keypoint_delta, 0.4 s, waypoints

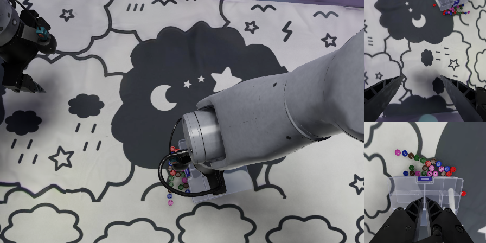R 64 846 161, 1 100 0, -24 0 97, 2. L -250 727 320, 19 98 -2, -12 1 -99, 78. Camera 865, 1 96 29, 100 -1 0

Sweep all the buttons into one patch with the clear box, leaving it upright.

R502484509497499504497499494 L501500500499500504497501495
